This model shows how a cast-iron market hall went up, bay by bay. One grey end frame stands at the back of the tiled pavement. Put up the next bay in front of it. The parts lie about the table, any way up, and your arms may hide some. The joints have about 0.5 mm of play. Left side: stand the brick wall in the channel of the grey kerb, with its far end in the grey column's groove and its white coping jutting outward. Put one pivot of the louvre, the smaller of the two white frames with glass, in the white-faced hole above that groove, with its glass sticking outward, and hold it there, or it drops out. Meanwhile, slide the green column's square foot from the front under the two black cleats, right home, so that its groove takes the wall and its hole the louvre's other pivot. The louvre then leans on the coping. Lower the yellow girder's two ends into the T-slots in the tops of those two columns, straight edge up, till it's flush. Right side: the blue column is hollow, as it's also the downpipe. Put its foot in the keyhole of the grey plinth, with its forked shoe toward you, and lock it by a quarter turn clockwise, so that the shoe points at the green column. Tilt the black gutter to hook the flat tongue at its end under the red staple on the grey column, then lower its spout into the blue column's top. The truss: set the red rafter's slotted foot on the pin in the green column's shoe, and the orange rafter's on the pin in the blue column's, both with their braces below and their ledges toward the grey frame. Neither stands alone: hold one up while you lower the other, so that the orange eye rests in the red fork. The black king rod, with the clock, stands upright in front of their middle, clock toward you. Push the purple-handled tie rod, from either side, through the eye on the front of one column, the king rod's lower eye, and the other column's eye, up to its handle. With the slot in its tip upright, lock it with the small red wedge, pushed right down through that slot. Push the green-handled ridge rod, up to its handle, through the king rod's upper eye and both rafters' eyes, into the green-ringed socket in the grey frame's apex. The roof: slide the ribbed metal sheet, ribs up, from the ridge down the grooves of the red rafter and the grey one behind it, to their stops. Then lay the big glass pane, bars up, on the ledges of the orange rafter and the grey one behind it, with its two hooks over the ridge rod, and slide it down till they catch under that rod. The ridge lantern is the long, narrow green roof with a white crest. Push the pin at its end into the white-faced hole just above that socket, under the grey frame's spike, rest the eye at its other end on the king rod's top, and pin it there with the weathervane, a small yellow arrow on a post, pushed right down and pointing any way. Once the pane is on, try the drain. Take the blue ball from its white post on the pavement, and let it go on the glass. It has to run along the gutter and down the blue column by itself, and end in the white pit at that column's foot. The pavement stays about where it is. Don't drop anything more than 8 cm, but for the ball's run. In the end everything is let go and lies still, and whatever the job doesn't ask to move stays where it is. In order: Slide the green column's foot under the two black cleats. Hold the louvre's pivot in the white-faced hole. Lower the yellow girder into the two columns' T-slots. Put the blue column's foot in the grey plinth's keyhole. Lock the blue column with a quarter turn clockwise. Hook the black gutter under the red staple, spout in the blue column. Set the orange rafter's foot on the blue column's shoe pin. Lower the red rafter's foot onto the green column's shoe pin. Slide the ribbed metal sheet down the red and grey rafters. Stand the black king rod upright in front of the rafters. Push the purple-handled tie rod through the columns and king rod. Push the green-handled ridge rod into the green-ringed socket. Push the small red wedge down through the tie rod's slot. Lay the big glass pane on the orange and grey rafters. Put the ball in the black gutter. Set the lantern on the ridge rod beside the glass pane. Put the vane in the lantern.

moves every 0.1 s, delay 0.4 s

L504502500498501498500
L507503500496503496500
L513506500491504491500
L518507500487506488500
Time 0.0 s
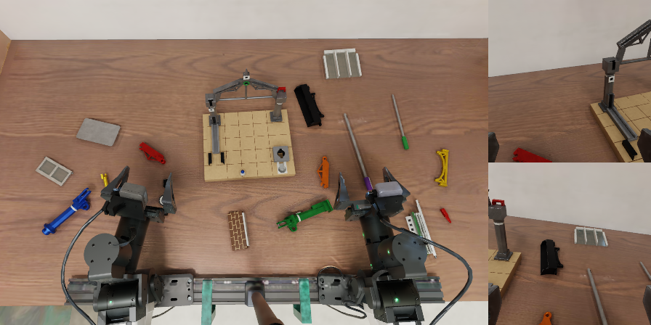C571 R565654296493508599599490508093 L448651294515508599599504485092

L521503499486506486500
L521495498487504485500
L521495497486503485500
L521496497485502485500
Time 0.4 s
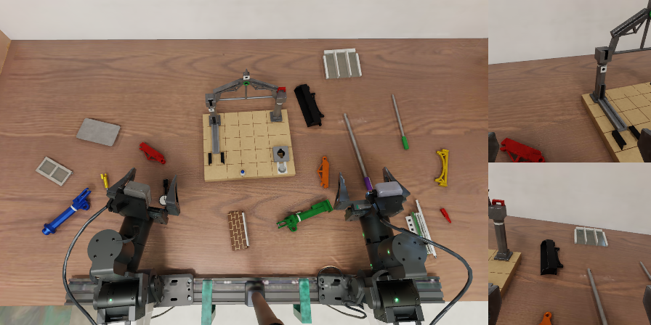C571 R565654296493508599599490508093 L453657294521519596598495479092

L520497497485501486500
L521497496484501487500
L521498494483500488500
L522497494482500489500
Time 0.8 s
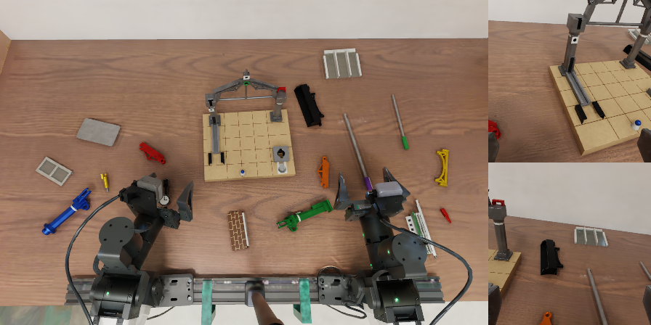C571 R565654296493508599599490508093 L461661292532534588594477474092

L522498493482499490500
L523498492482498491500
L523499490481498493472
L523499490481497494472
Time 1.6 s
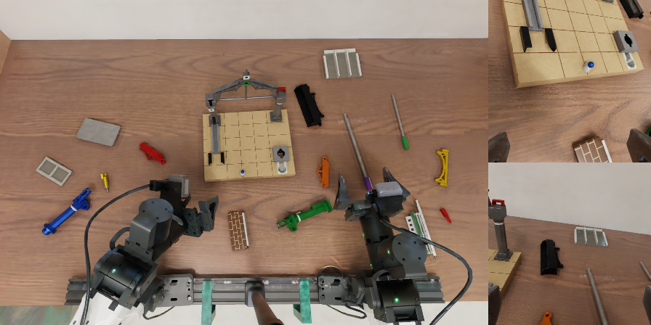C571 R565654296493508599599490508093 L477671283545566560587453486065

L522502483483492505500
L520501484485491505500
L515497492491491503500
L512495495494492503500
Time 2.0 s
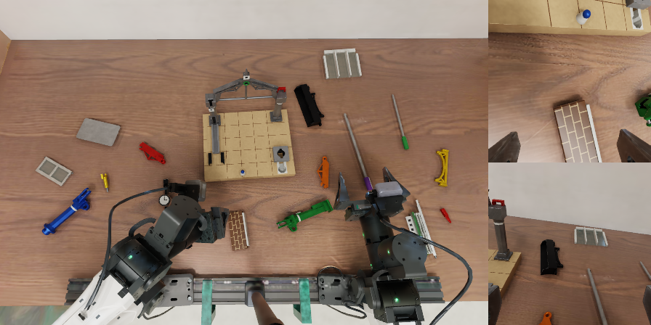C571 R565654296493508599599490508093 L484675274543581540589455497065

L511495494496493504500
L512495494496494504500
L511495496498494503500
L510494499499495502500
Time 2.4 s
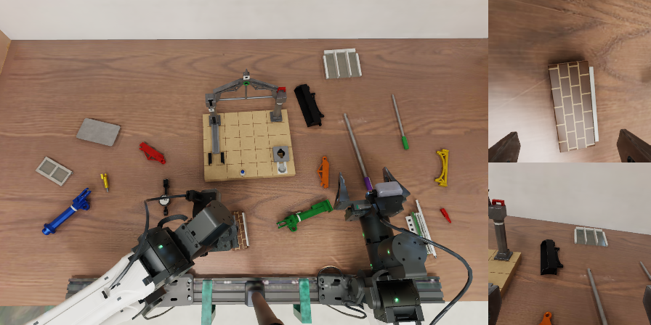C571 R565654296493508599599490508093 L489680267533591527593464508065

L508493502500496501500
L508493502501496501500
L508493501501497501500
L509494500501497501500
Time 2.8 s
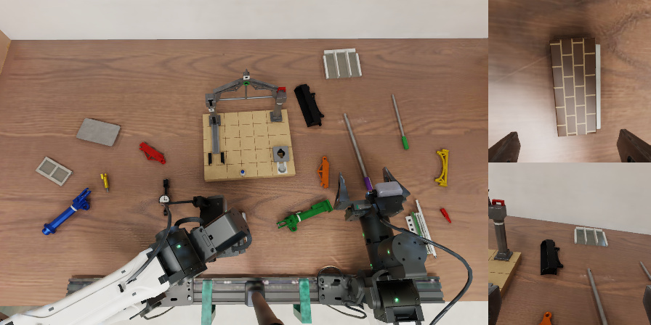C571 R565654296493508599599490508093 L491681263526594521595471512065

L509494500500497502500
L508493502
L507492504502498499500
L507491506503498498500
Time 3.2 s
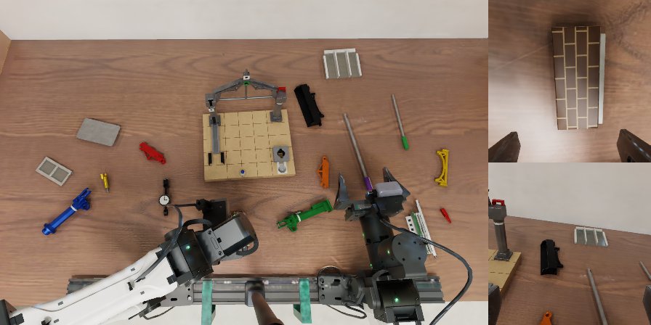C571 R565654296493508599599490508093 L491682261522596519596475515065

L506491506503499498500
L506491506503499498500
L506491506503499498500
L506491506503499498500
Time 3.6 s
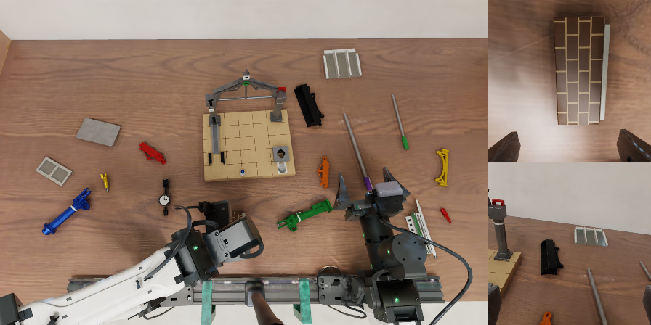C571 R565654296493508599599490508093 L492682260520596518596477516065

L506491506503499498500
L506491506503499498500
L506491506503500498500
L505492505503500499500
L503495503
L503497502
L502497502
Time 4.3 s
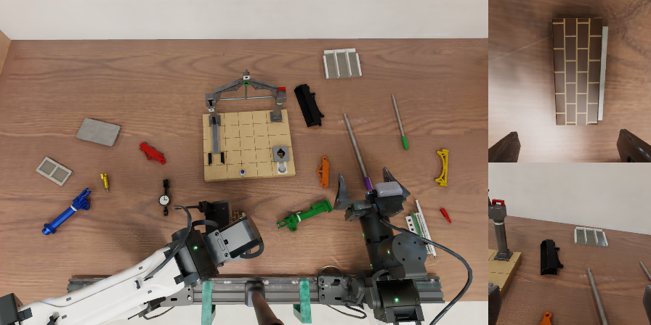C571 R565654296493508599599490508093 L492681261521596519596476517065

L502497502
L502497502
L502497502
L502497502
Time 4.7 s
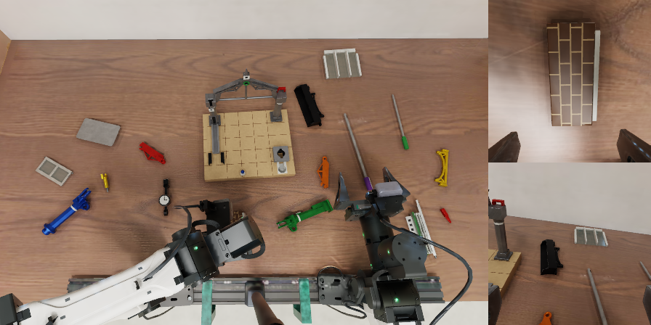C571 R565654296493508599599490508093 L493681261521596520596476516065

L502498502
hold
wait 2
L501500505501499502518
L501501510502499504518
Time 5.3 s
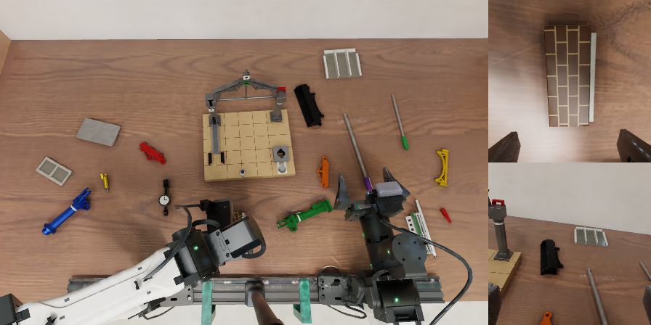C571 R565654296493508599599490508093 L493680261521596520596476516065

L501502519505499509509
L500503523506499512500
L498502522506499511500
L497501521506499510500
L496501519506499509500
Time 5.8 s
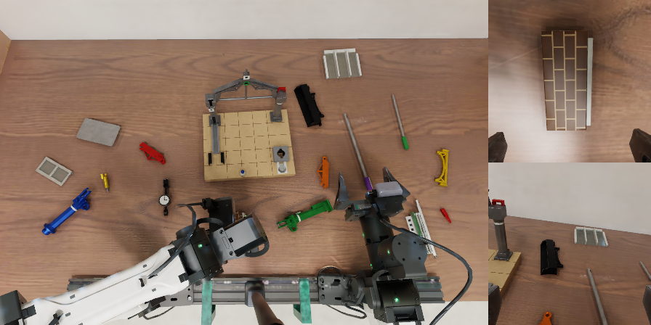C571 R565654296493508599599490508093 L494680263517596522596479516082

L497502518506500508500
L496502516505500508500
L496501515504500507500
L496501511503500505500
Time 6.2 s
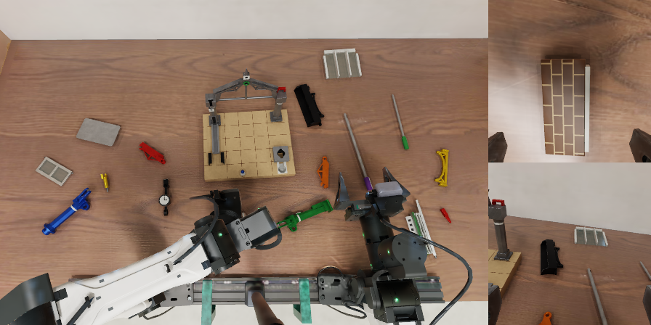C571 R565654296493508599599490508093 L495681269507596527598488516082

L496501510503500505500
L496502511503499506500
L496502512502499506500
L496502509502500505500
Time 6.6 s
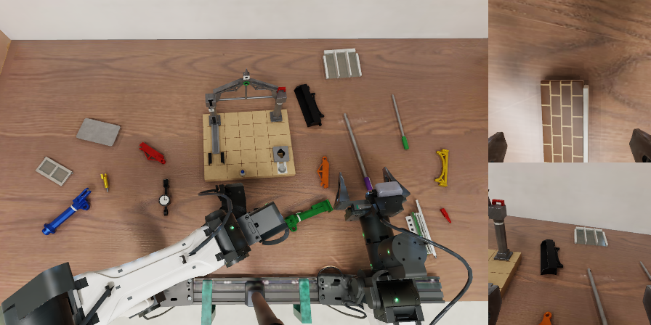C571 R565654296493508599599490508093 L495681273501595531598493516082

L496501506501500503500
L496501504
L496501503
L496501503
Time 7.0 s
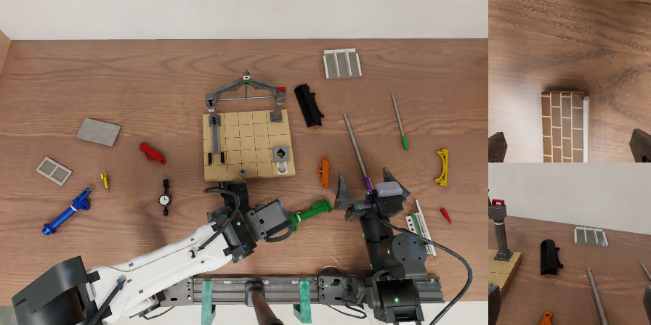C571 R565654296493508599599490508093 L496682275497594533599497517082

L496501503
L496501503
L496502503
L496502503
L497501502
L497501502
L497501502
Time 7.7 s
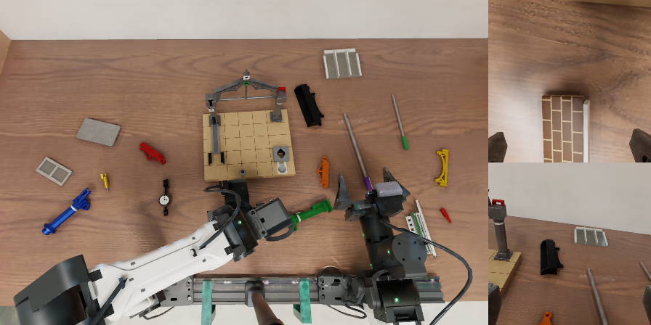C571 R565654296493508599599490508093 L495681276497594534599498517082

L497501501
L498501501
L498501501
L498501501
L498501501
L498501501
L498501501
L498501501
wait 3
L500500495499500498500
L500500490498501496500
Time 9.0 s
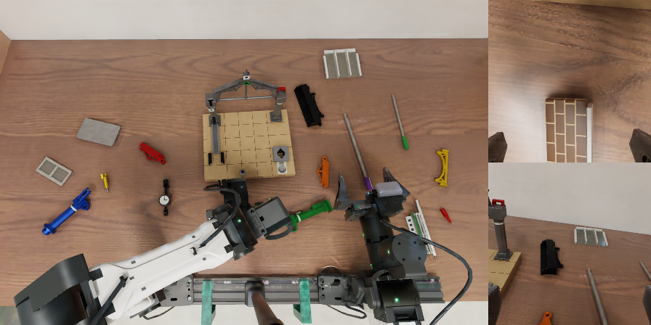C571 R565654296493508599599490508093 L495682276496594534599499517082

L499499480495501491500
L499498472493502487500
L499500472493502488500
L501503473492501489500
L501505474492501490500
L500504475492501490500
L500504477493501491500
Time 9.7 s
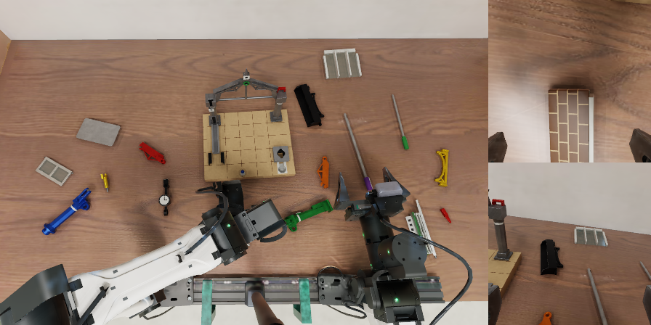C571 R565654296493508599599490508093 L494679273504595532598491516082

L501504479493501492500
L501505482494501494500
L501505482494501494482
L500505481494501493482
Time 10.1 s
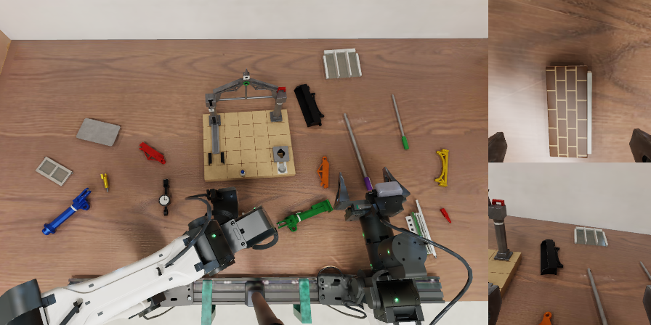C571 R565654296493508599599490508093 L494679268512595528597483516082

L500505481494501493491
L500505484494501495500
L501505486495501497500
L500506488496501497500
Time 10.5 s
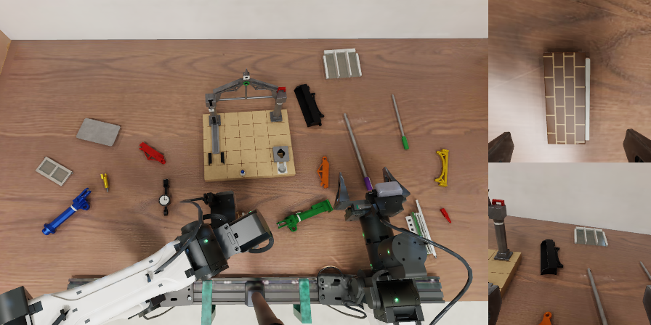C571 R565654296493508599599490508093 L494679265516595526597479516065

L500506489496501498500
L499506490496501498500
L500505490496501498500
L500505490496501498500
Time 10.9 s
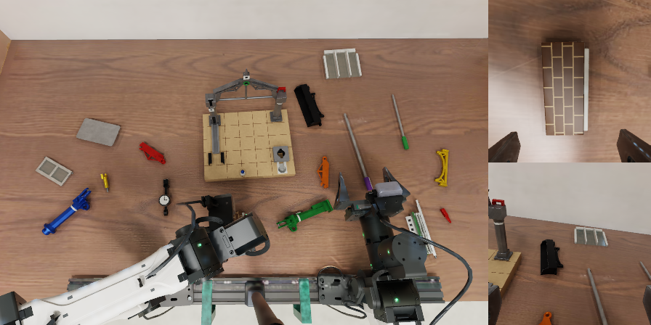C571 R565654296493508599599490508093 L494679264519595524596477516065

L500505490497501498500
L500505490497501498500
L499505491497501498500
L499505491497501498500
L499505491497501498500
L499505491497501498500
L499505491497501498500
L500504492497501499500
L501503494
L501502496
L500502498
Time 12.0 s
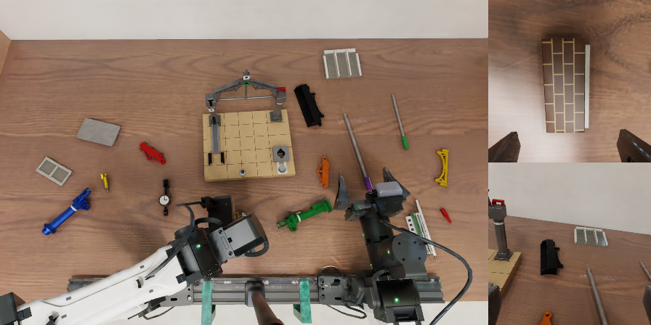C571 R565654296493508599599490508093 L493679263520595523596476516065

L500502498
L500502498
L500502499
L500502499
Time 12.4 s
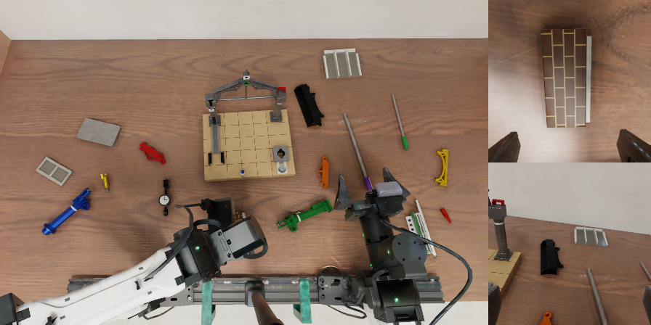C571 R565654296493508599599490508093 L494680262521595521596476516065

L500502499
L500502499
L500502499
L499502498
L499502499
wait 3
L501505501
L502510502501499500500
L503517503
L502521503501499502500
L501520503
L499514502
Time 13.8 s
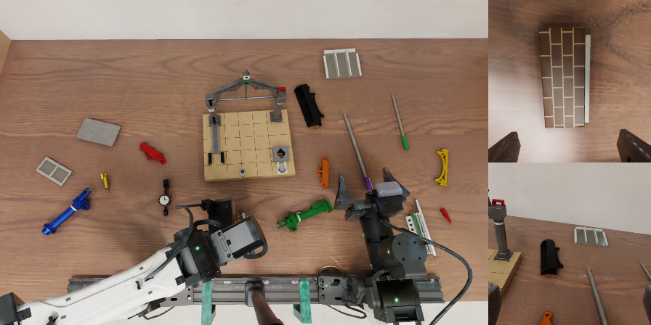C571 R565654296493508599599490508093 L495681262522595522595474516065

L499511503502499502500
L500510504503499501500
L499511505502499502500
L497511505502499503500
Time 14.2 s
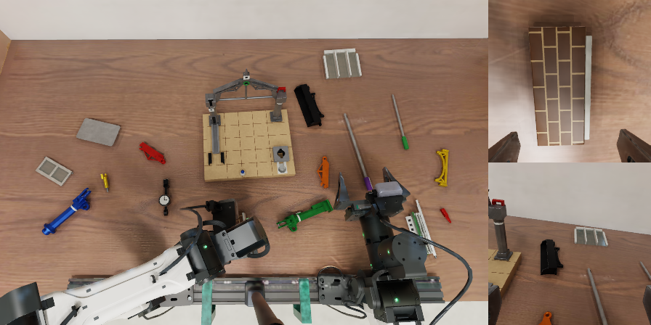C571 R565654296493508599599490508093 L496687262522595522595474516065

L497510505502499503500
L497509505502499503500
L497508506502499503500
L497506506502499503500
